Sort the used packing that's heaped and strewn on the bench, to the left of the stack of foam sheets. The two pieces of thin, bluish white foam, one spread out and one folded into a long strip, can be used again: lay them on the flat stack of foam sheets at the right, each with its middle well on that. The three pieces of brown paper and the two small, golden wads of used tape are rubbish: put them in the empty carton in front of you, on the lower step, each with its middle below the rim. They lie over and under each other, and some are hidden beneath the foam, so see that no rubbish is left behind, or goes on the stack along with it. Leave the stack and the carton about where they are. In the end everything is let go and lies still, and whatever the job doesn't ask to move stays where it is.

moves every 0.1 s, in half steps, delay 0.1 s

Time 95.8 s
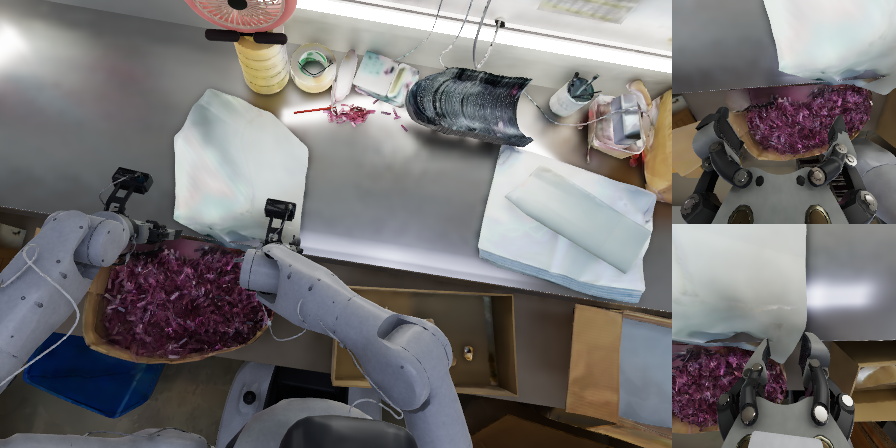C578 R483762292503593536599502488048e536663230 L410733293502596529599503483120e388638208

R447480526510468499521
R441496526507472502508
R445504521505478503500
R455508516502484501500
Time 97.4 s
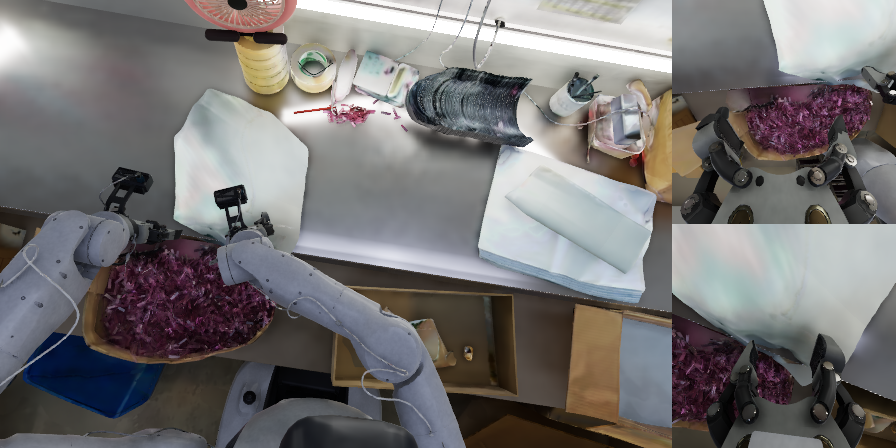C578 R461759303487589543596500529077e534687233 L410733293502596529599503483120e388638208

hold
R501496502
R501496504
R501496502
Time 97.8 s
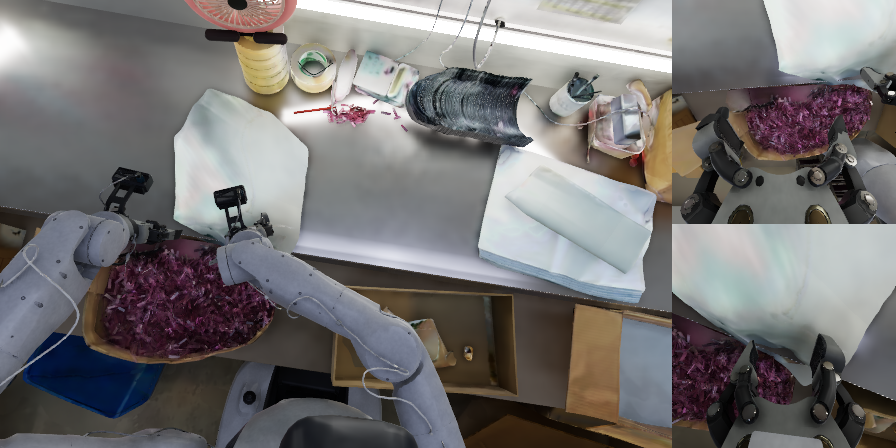C578 R460760303487589543596501528077e534688233 L410733293502596529599503483120e388638208

R501498502
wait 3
R501506502
R501512502
R500512500
R497512497
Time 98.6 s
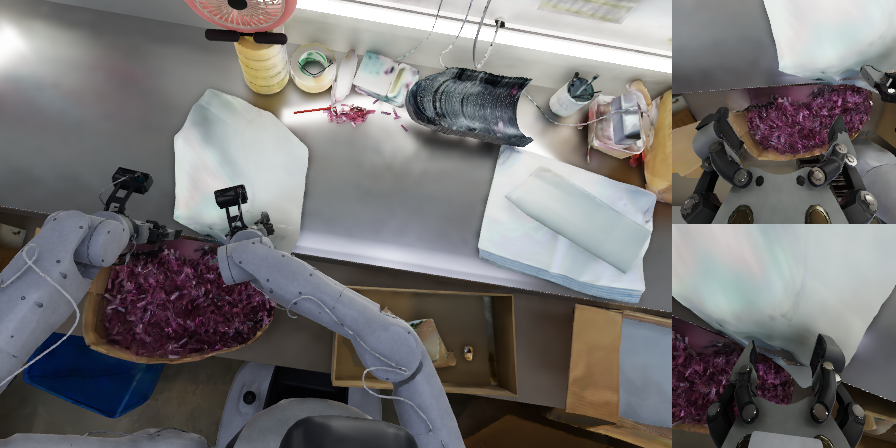C578 R461760303487589543596501528077e534689233 L410733293502596529599503483120e388638208

R497514497
R497514495
R497514497
R497516497
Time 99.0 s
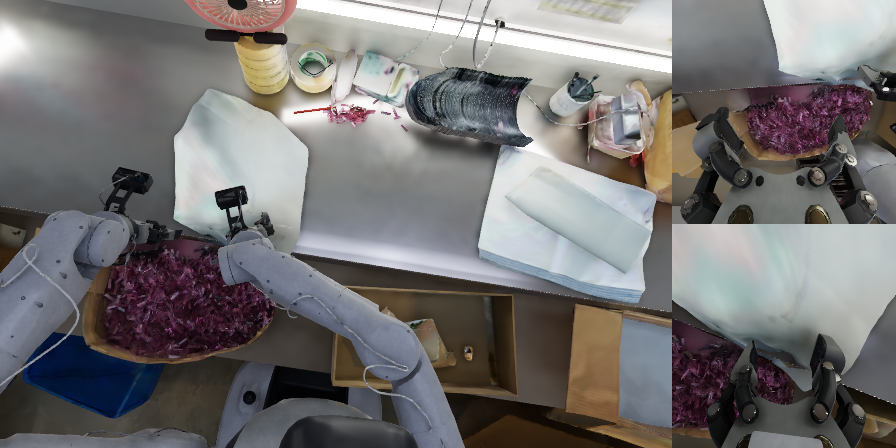C578 R461762304487589544596500528077e534691232 L410733293502596529599503483120e388638208

R498514494
R498514494
R499516498
R499514498
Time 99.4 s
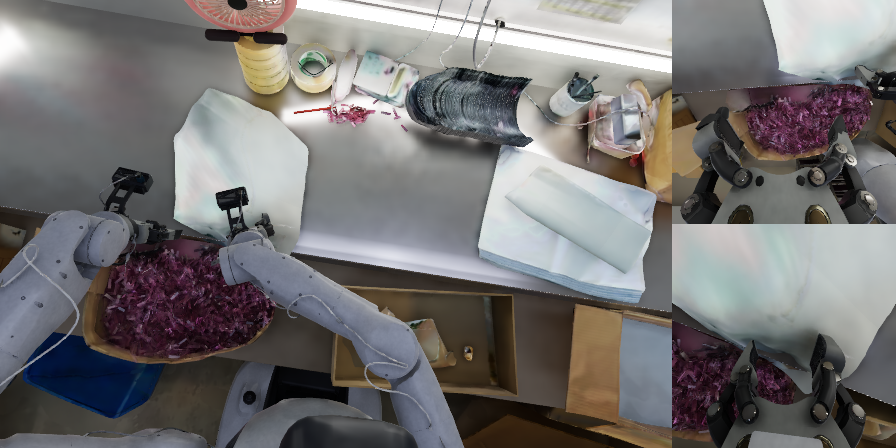C578 R461764303487589543596501528077e534694232 L410733293502596529599503483120e388638208

R497514497
R497514497
R498514494
R500500500500500500500
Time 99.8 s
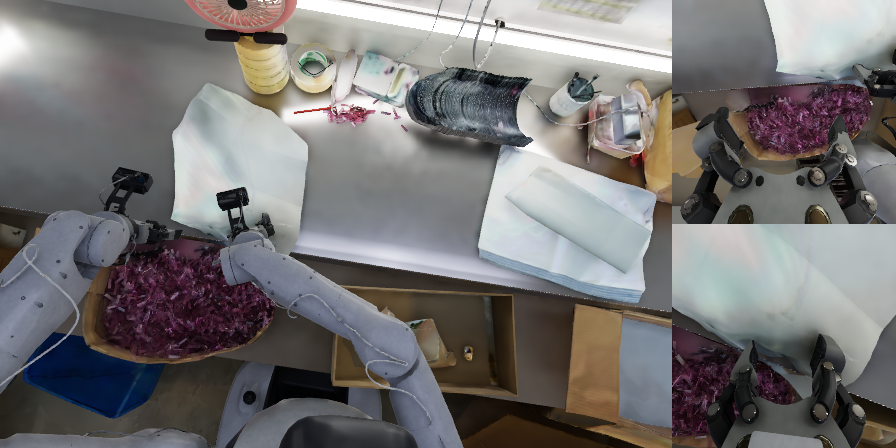C578 R460766304486589544596501528077e534696232 L410733293502596529599503483120e388638208

R500500500
hold
hold
hold
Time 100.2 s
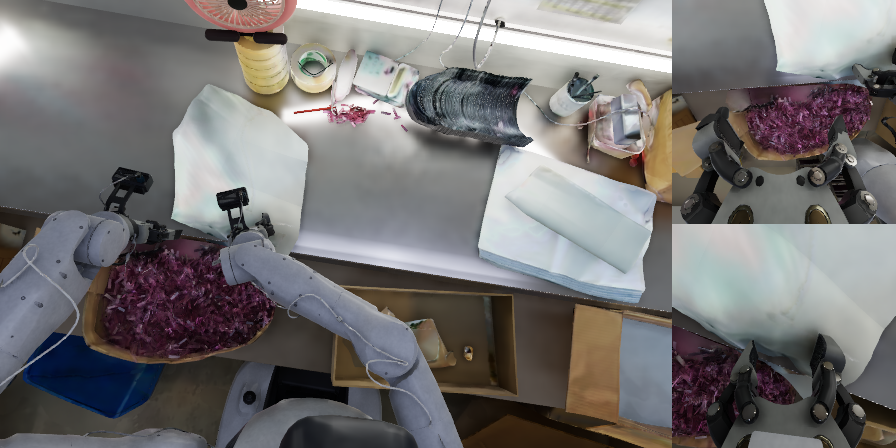C578 R460766304486589544596501528077e534696232 L410733293502596529599503483120e388638208

hold
R499502498500500500460
R499502498500500500460
R502502499498500501460
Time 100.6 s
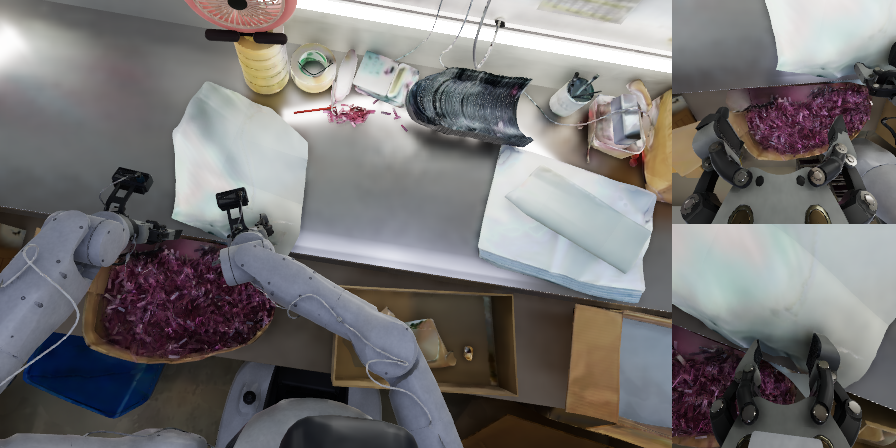C578 R460766304486589544596501528056e534696232 L410733293502596529599503483120e388638208

R502502501500500500460
R502500501500500500460
R500500500500500500460
R500500500500500500460
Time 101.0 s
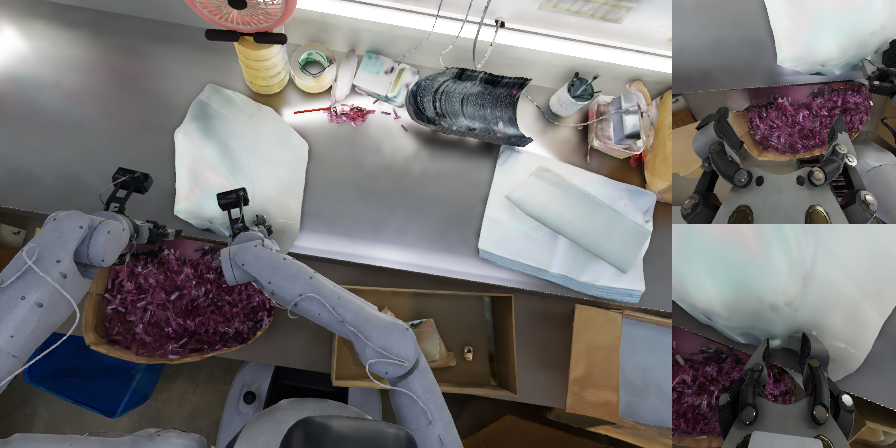C578 R460766304486589544596501528041e534696232 L410733293502596529599503483120e388638208

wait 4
R504474501
R506450500
R514434507
R519434507502496501490
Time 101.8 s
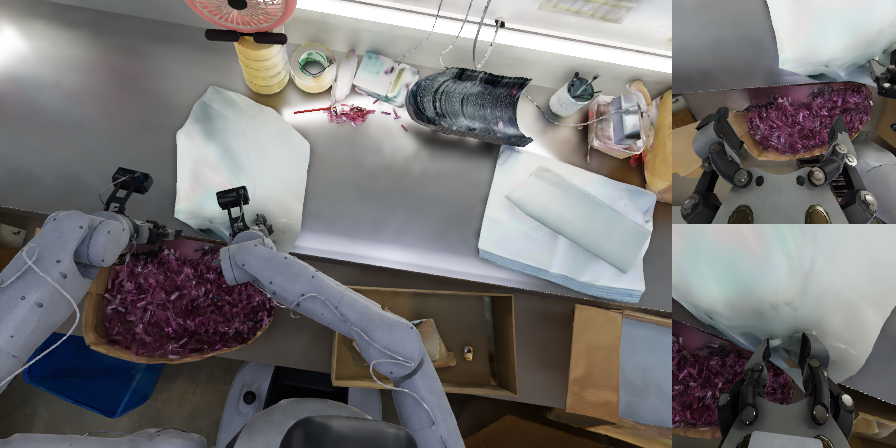C578 R462761303486589543596501528041e536693233 L410733293502596529599503483120e388638208

R524434512504494501490
R528436511504496501490
R528436511502496501490e540476510
R528438511502496501490e537478509
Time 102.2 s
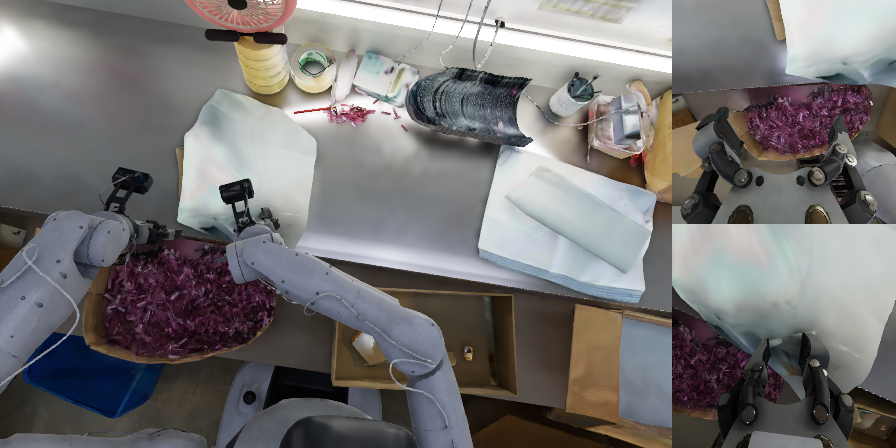C578 R466749305485588545595500532041e543686236 L410733293502596529599503483120e388638208

R514462507
R505484503
hold
hold
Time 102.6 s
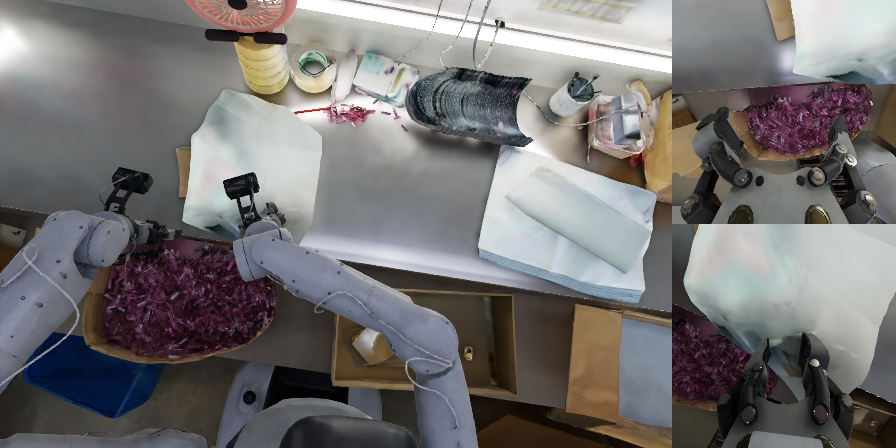C578 R469743306484588545595500533041e547684237 L410733293502596529599503483120e388638208

hold
hold
hold
hold
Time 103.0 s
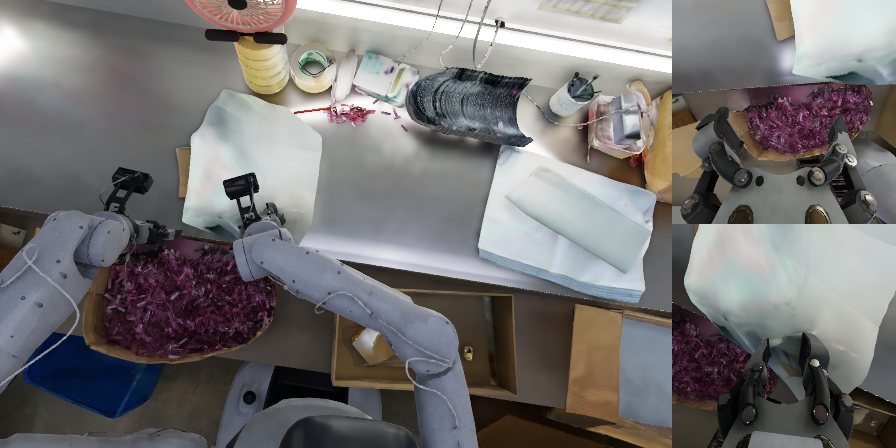C578 R469743306484588545594501533041e547684237 L410733293502596529599503483120e388638208

hold
hold
hold
hold
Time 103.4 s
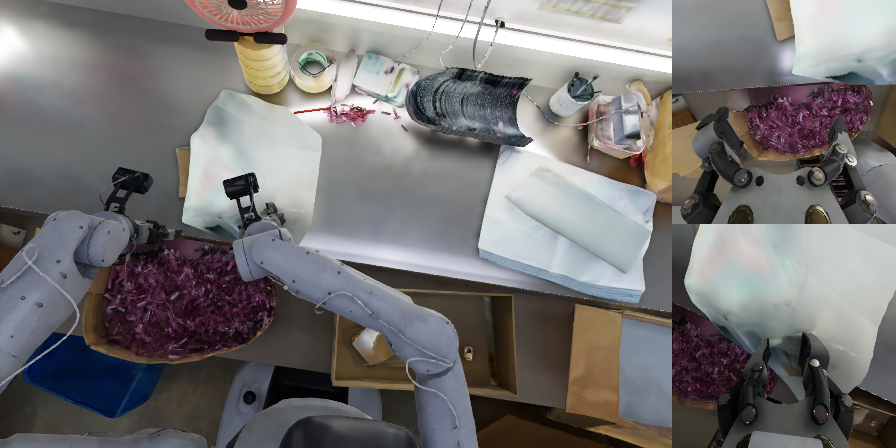C578 R469743306484588545594501533041e547684237 L410733293502596529599503483120e388638208

hold
hold
R530464504500494500490
R560428509500488500490
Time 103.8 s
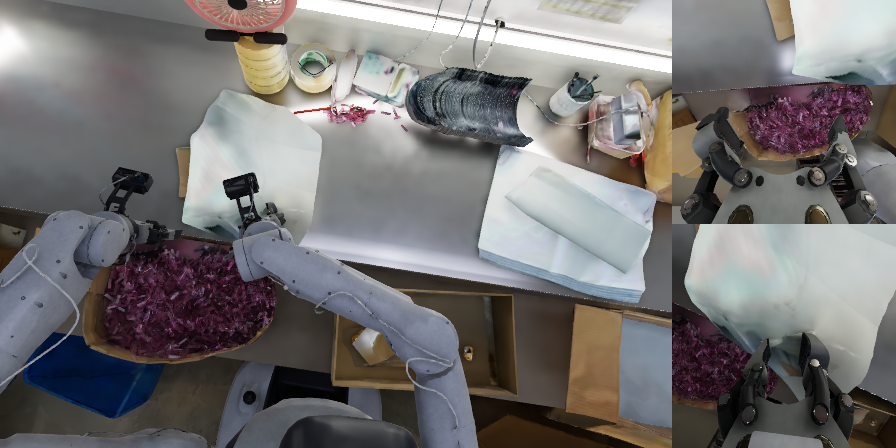C578 R470742305483588544594501534041e549682237 L410733293502596529599503483120e388638208

R582406520502486501490
R584406519502486501490
R581408518502488499490
R581408516502488499490
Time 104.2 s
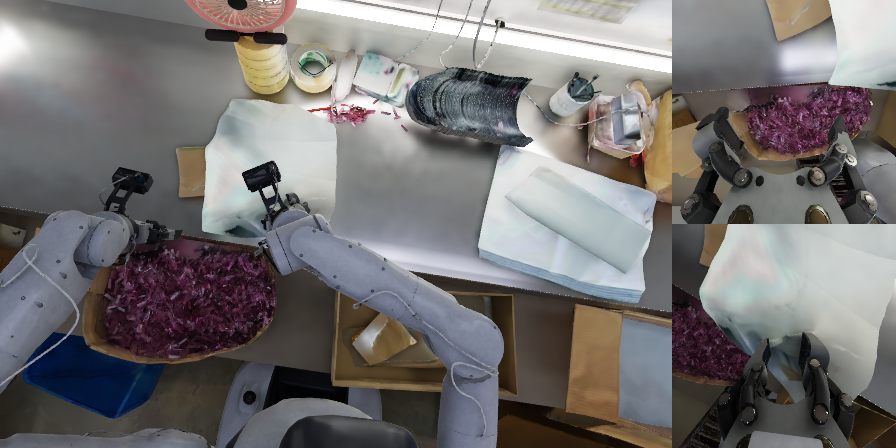C578 R483725307478588542590501544041e564674237 L410733293502596529599503483120e388638208

R578408514502486501490
R581408516502488501490
R583412515502488501490
R583416515502488501490
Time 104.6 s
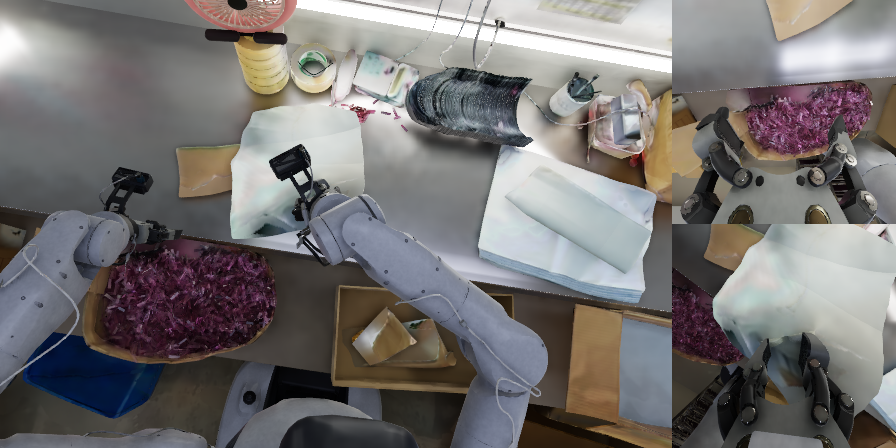C578 R498708309474588540584501554040e576666234 L410733293502596529599503483120e388638208

R587426516501488502490
R588434514501488502490
R584450513500492500490e539470475
R575462511500496500490e533470475
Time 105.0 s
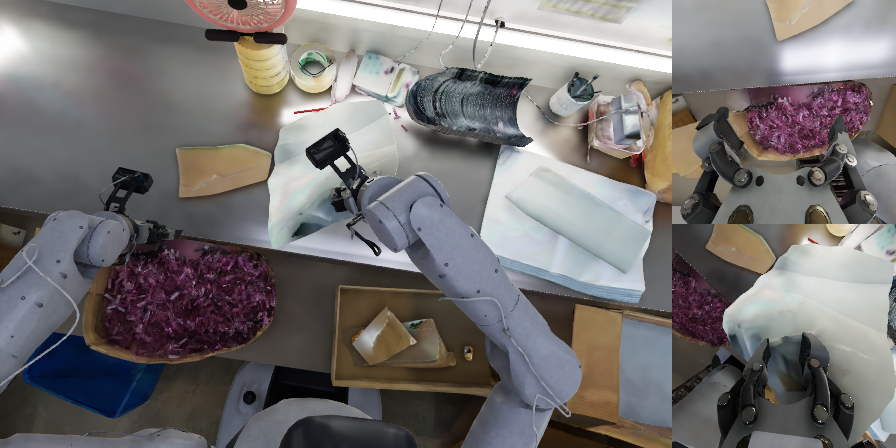C578 R514694311469588537578501562040e585661230 L410733293502596529599503483120e388638208

R571470512501498498490
R573478510
R572484508499498498490
R570486506e523482479
